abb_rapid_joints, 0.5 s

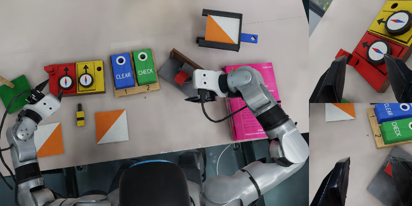R joints -62 -78 48 -2 52 21 63, 286 -114 142, 11 75 -65, 99 -12 3, 47. L joints -12 57 7 15 -11 -9 -41, 350 272 87, 82 -40 -41, -57 -57 -59, 45. Camera 81 0 921, 22 -2 -97, -10 -100 0
T_ROB_R: MoveAbsJ [-62.4,-78.4,48.1,-2.1,51.8,20.8,62.7], vmax, fine, tool0;
T_ROB_R: g_MoveTo 46.6;
T_ROB_L: MoveAbsJ [-12.4,56.8,6.6,15.0,-10.5,-8.8,-41.1], vmax, fine, tool0;
T_ROB_L: g_MoveTo 45.4;

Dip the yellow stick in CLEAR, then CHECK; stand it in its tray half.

T_ROB_R: g_MoveTo 47.8;
T_ROB_L: MoveAbsJ [-17.2,66.9,0.4,21.8,1.8,-35.0,-52.0], vmax, fine, tool0;
T_ROB_L: g_MoveTo 46.1;
